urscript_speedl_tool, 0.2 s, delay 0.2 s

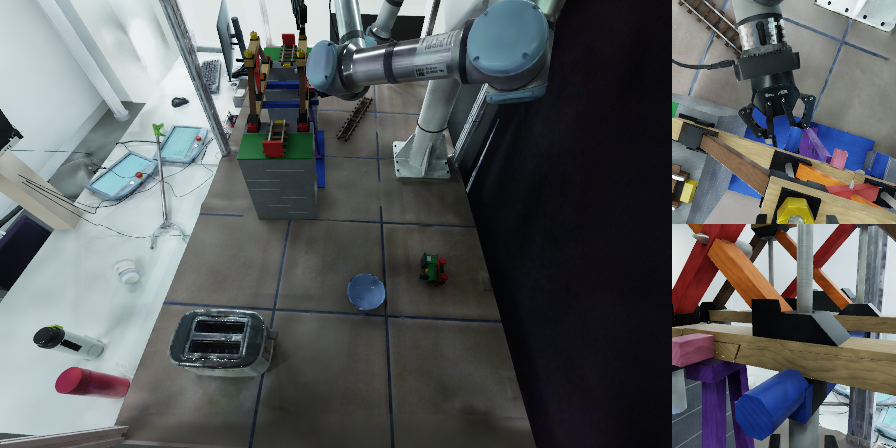R -110 719 1194, -85 17 -49, -50 1 87, 32. L -123 463 1188, 3 100 0, 32 -1 -95, 42. Camera 1019, 1 82 57, 100 -1 0

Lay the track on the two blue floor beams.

speedl(in_tool([-0.030, 0.000, 0.004, 0.00, 0.00, 0.00]), a=5) # right
rq_move(161) # right
speedl(in_tool([0.000, -0.001, -0.004, 0.01, 0.00, -0.17]), a=5) # left
rq_move(133) # left
